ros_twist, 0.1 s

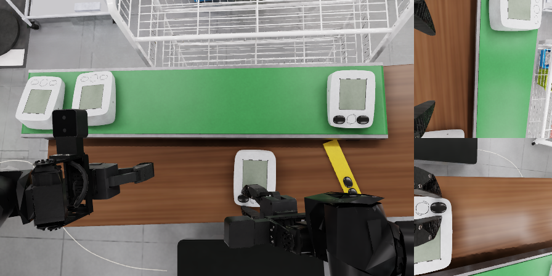R 320 -1 82, 25 45 -86, 97 -6 25, 29. L 400 234 179, 30 -18 -94, -4 -98 17, 98. Camera 309 -12 905, 19 11 -98, -2 -99 -12

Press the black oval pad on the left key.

right_twist: {linear: {x: -0.031, y: 0.010, z: 0.046}, angular: {x: 0.00, y: 0.04, z: -0.01}}
right_gripper: {position: 0.036}
left_twist: {linear: {x: 0.000, y: 0.000, z: 0.000}, angular: {x: 0.00, y: 0.00, z: 0.00}}
left_gripper: {position: 0.098}
